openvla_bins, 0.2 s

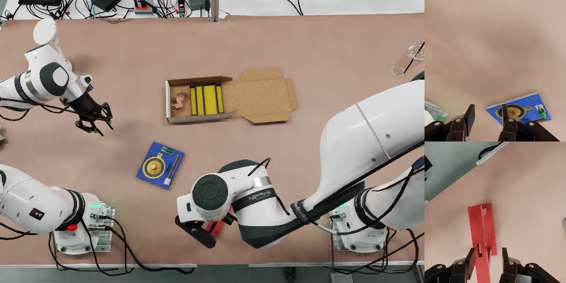R 4 224 807, 1 38 93, -83 -52 22, 40. L -418 -44 987, 33 67 67, 77 -60 22, 40. Camera 1037, -1 -34 -94

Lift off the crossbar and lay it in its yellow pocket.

131 131 126 127 125 123 113 128 128 128 128 128 128 114
